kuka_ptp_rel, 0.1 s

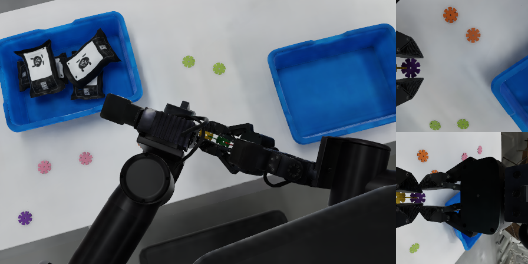R joints -3 -42 56 -108 -8 16 -6, 335 -10 137, 59 59 -55, 80 -55 26, 15. L joints -10 17 -46 -98 105 -11 75, 365 22 108, 20 -16 -97, 79 -56 26, 31. Camera 149 49 1008, 21 -6 -97, -26 -97 0

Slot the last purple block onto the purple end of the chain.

R: GRIP(15.8)
L: PTP_REL {A1 0.00, A2 -0.02, A3 -0.07, A4 -0.02, A5 0.00, A6 -0.05, A7 0.00}
L: GRIP(15.0)
